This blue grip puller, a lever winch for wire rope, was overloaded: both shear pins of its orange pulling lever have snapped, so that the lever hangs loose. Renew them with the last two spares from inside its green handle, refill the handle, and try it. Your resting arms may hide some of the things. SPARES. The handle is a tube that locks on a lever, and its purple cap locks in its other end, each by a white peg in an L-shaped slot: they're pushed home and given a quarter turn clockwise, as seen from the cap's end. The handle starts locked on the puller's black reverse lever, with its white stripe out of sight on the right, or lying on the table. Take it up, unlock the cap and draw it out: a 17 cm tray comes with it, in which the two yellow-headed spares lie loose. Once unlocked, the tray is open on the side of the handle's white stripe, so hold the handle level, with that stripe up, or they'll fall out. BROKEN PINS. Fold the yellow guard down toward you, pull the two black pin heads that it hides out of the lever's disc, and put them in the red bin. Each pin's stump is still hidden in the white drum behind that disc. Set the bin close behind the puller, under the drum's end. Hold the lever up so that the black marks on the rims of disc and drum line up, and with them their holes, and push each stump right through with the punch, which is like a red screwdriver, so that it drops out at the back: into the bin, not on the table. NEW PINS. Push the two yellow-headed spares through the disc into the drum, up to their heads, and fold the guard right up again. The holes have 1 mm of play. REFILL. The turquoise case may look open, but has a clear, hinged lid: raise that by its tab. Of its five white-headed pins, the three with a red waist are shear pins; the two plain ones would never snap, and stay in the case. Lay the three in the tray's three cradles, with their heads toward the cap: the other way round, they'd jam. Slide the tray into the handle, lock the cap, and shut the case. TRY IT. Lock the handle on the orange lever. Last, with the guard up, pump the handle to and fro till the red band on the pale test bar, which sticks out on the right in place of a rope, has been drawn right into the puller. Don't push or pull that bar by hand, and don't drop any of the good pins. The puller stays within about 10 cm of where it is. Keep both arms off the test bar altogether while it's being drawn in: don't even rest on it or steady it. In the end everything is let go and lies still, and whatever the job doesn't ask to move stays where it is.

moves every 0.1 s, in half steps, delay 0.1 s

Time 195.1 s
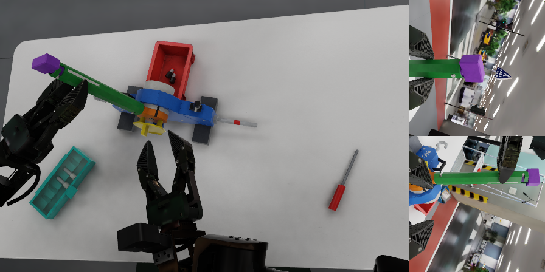C572 R450663290475513596590466528049e547635210 L419643314574495567562469428027e328606212

L502500500514532498490
L502500500512530497490
L502500502506516499490
Le502510498
Le499508494
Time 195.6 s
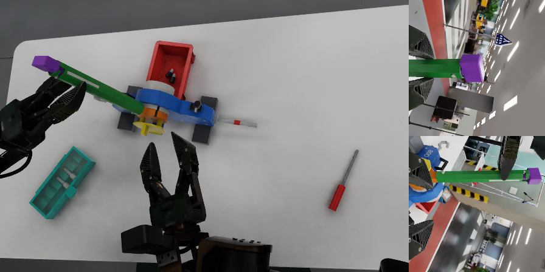C572 R450663290475513596590466528049e548635209 L420643313586489550547475415027e331608216

hold
hold
hold
L523494495504500515490
L548486489507500529490
L564486483506502537490
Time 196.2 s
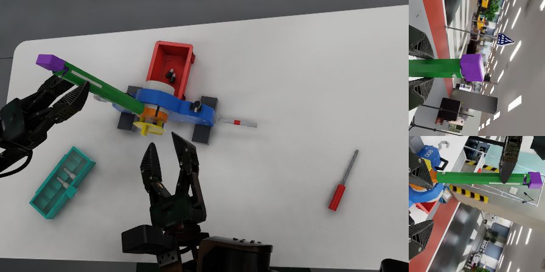C572 R450663290475513596590466528049e549635209 L425642313586496551549482415027e330606216

L569488482508502539490
L573492480509502541490
L575498480509502541490
L575504478507502541490
L575510478507502541490
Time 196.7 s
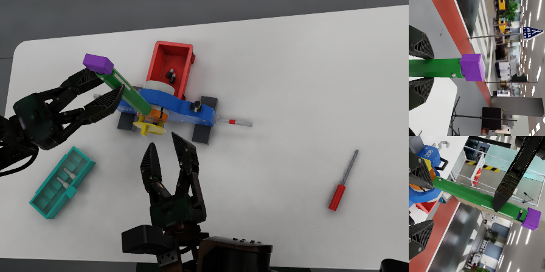C572 R450663290475513596590466528049e549635209 L442641309582523552552507415027e331597219

L575516478509502541490e529484542
L575520478509502541490e540486551
L567524482508502537490
L560526483506504533490
L511504493500502504490
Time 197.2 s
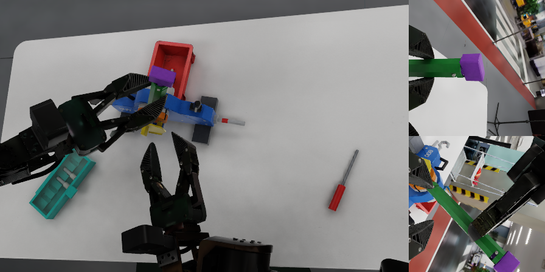C572 R450663290475513596590466528049e549635209 L459646305570546554545530416027e337593227

L468482502495502477490
L436474513490500461490
L428476516491500457490
L422482517491498455490
L422488517489498456490
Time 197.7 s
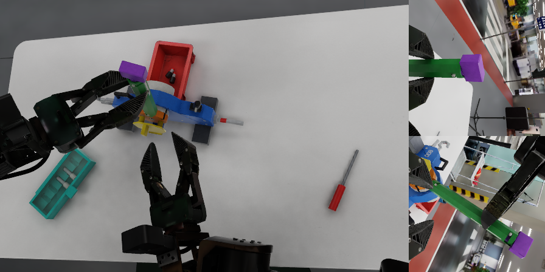C572 R450663290475513596590466528049e549635209 L445641308582526551550510414027e331598220

L421496519489498456490
L422502517491500457490e493546475
L428510516491500459490e500548482
L434512514492498463490
L490504503499498494490
